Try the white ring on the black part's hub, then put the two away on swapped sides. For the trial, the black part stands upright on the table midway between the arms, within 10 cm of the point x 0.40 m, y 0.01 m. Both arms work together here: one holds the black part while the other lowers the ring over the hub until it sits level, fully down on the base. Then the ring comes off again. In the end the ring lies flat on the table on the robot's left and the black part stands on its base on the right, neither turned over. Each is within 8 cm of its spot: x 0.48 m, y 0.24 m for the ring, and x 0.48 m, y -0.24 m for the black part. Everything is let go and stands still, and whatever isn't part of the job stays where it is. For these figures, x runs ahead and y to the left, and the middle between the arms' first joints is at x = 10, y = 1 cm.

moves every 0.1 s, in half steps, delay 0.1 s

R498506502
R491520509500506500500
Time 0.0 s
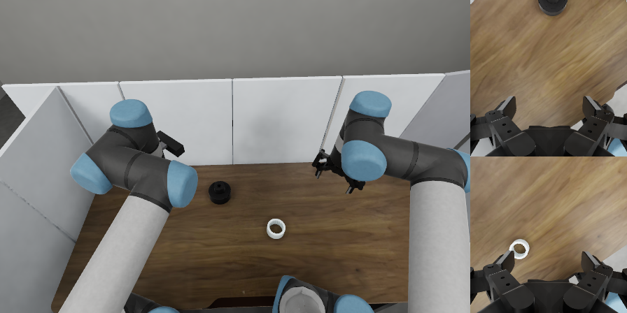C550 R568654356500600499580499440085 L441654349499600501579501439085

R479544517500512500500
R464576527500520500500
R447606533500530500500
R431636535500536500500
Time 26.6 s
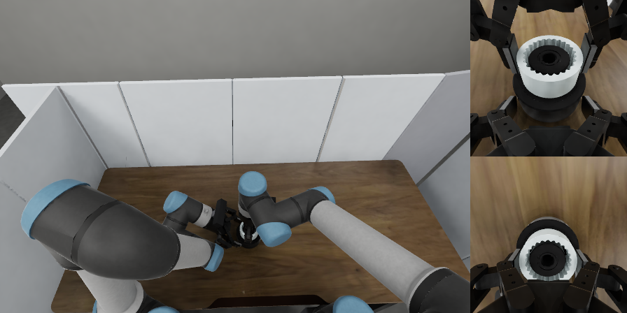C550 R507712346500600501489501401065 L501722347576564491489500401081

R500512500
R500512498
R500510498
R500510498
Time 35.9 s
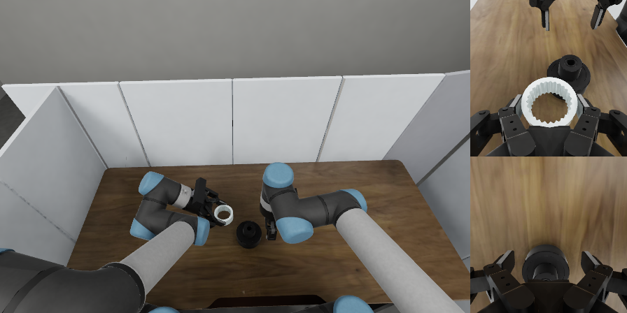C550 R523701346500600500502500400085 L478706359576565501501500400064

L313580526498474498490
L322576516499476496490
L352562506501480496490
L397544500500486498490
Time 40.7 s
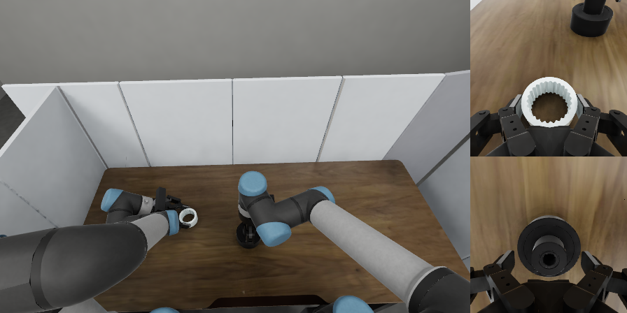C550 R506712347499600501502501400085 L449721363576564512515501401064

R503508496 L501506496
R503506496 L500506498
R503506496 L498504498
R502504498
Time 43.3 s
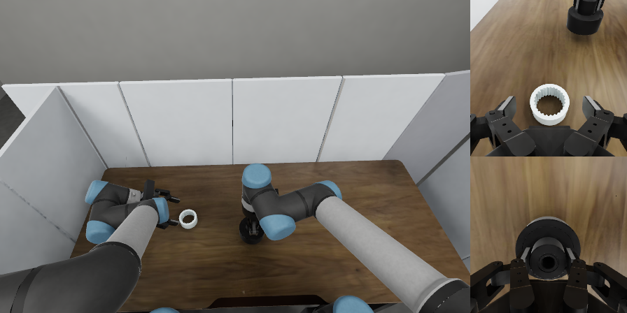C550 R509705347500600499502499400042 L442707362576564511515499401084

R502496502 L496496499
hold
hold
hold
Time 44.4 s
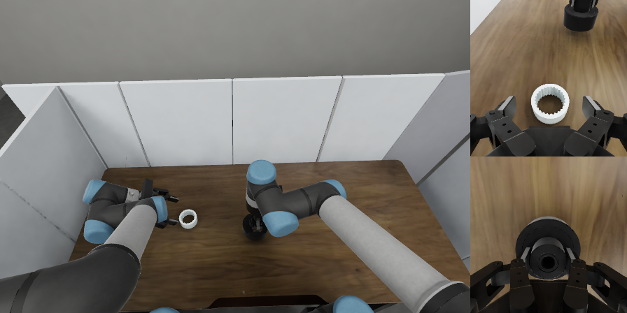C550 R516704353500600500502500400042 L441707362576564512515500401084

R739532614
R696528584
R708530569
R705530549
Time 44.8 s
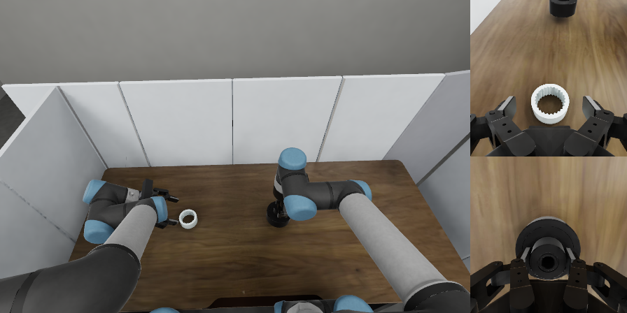C550 R538707365500600501502501400042 L441707362576564512515500401084

R699528536
R666524523
R616520510
R568514503
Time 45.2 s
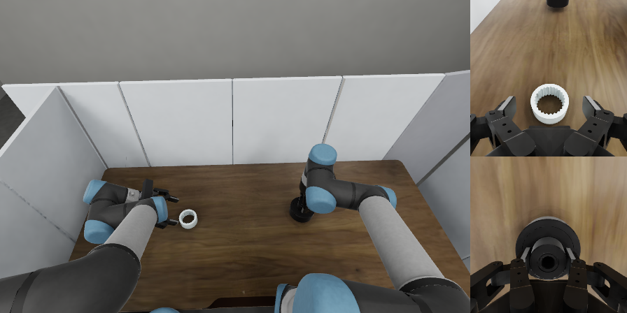C550 R563709371500600501502501400042 L442707361576564511515500401084

R535512499
R516510498
R506508497
R503508496
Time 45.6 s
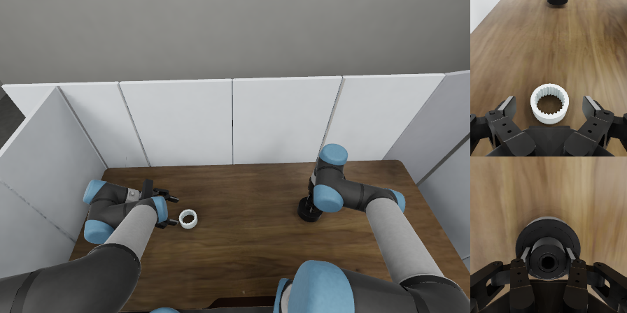C550 R567710371500600501502501400042 L442707361576564511515500401084

R501506496
R498504498
R498502498
hold
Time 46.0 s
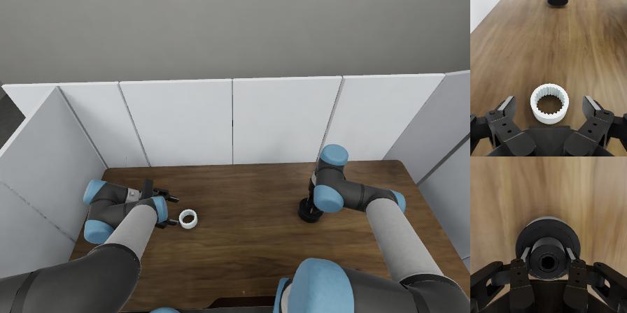C550 R568711371500600500502500400042 L442707361576564511515500401084

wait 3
R500502500
R500504500
R500506500
R500506500
R500508502
R500508502
R500508502
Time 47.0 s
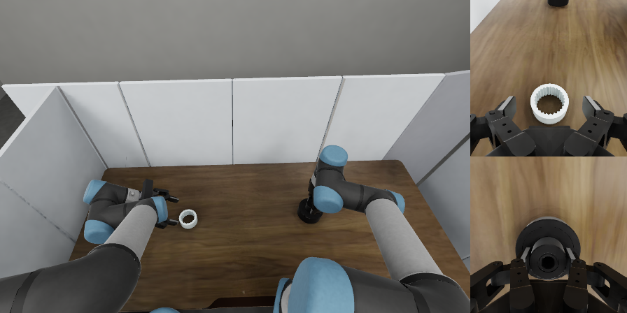C550 R567711370500600500502500400042 L442707361576564511515500401084

R500508502
R500506502
R500504500
hold
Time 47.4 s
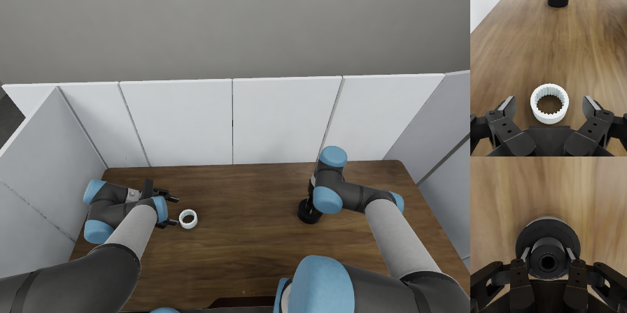C550 R567712370500600500502500400042 L442707361576564511515500401084

hold
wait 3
R500500502500500500540
R500498502500500500540
R500498500500500500540
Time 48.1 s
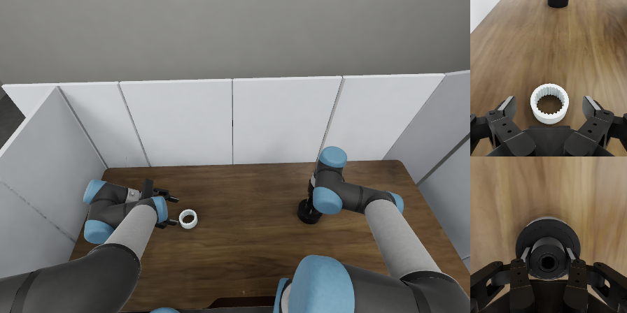C550 R567713370500600500502500400042 L442707361576564511515500401084

R500498500500500500540
R500472500500500500538
R500448500500500500524
R502404502500500500511
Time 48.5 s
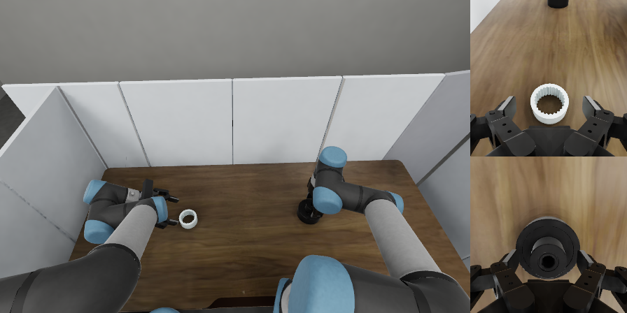C550 R567711370500600499502499400081 L442707361576564511515500401084

R502368502
R500384500
R500412500
R500446498
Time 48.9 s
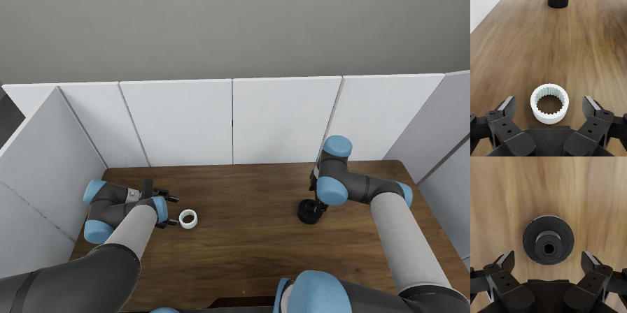C550 R567700371500600499502499400085 L442707361576564511515500401084

R500470498
R500484500
R500490500
R500494500
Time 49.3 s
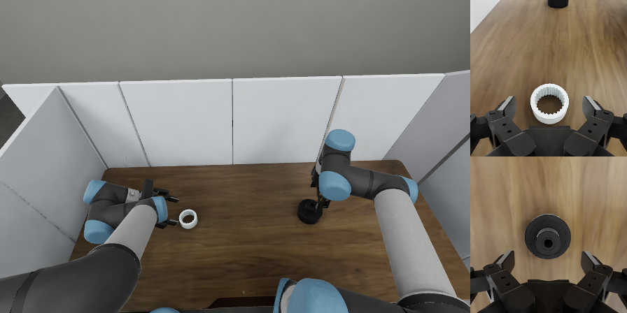C550 R567695370500600499502499400085 L442707361576564511515500401084

hold
hold
hold
hold
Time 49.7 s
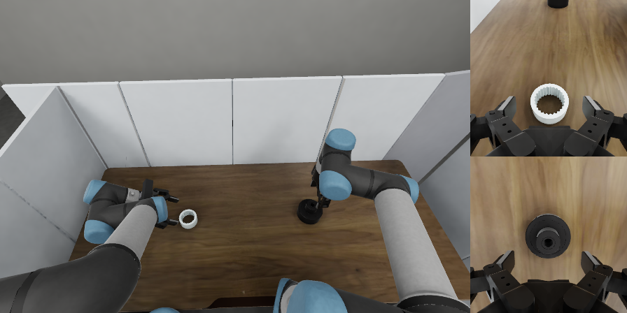C550 R567694370500600500502500400085 L442707361576564511515500401084

hold
hold
hold
hold
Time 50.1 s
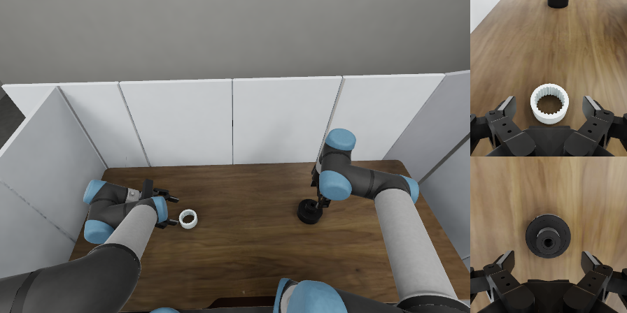C550 R567694370500600500502500400085 L442707361576564511515500401084

hold
hold
hold
hold
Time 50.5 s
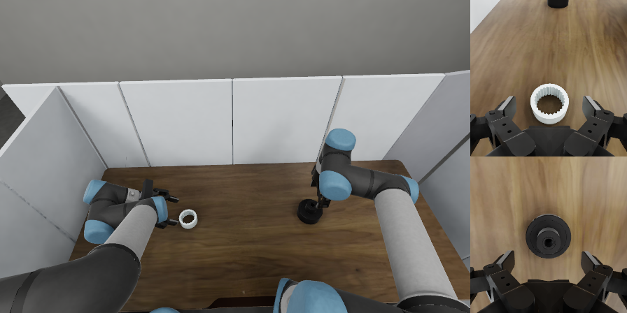C550 R567695370500600500502500400085 L442707361576564511515500401084

hold
hold
hold
hold
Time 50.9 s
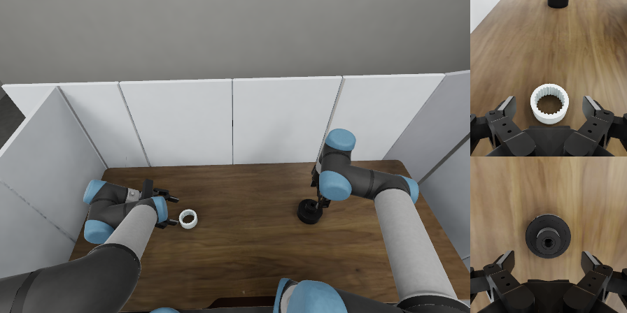C550 R567695370500600500502500400085 L442707361576564511515500401084

done
